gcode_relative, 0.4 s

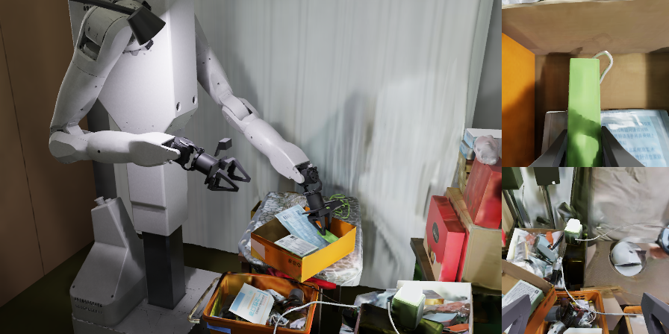R 441 -253 358, 93 -2 -36, -2 -100 2, 89. L 637 82 69, 41 -21 -89, -45 -89 0, 27. Base. Camera 914 -1439 875, -33 88 -34, 94 35 0

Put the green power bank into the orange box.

T1 G91 G1 X0.0 Y0.0 Z0.0 A0.0 B0.0 C0.0 S89.0
T2 G91 G1 X-0.6 Y-5.4 Z-14.1 A0.7 B1.8 C-0.4 S13.6
